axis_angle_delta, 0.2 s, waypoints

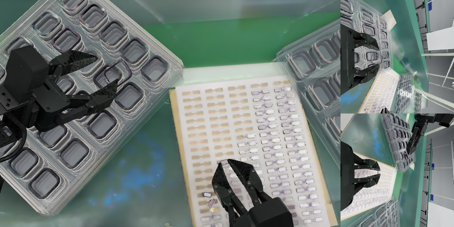R 267 -101 87, 79 26 -56, 34 -94 4, 13. L 446 105 109, 53 -65 -55, -77 -64 1, 55. Camera 164 3 863, 25 -1 -97, -5 -100 0

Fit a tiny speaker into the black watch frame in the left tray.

right position: 0.0 0.0 0.0; rotation: 0.26 -0.83 0.49 0.1; gripper: 1.0
left position: 0.0 -1.1 -0.9; rotation: -0.17 -0.14 -0.98 7.0; gripper: 5.6
